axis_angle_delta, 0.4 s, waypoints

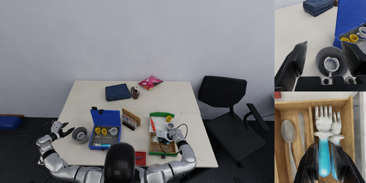R 261 -232 44, 10 43 -90, 99 -13 5, 24. L 305 373 181, 78 -50 -37, -54 -84 0, 57. Camera -116 -47 1008, 66 -2 -75, -1 -100 1

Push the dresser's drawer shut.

right position: -0.6 -1.5 4.0; rotation: 0.75 -0.58 0.31 3.6; gripper: 2.3
left position: 0.0 0.0 0.0; rotation: -0.59 -0.52 -0.62 0.2; gripper: 5.6
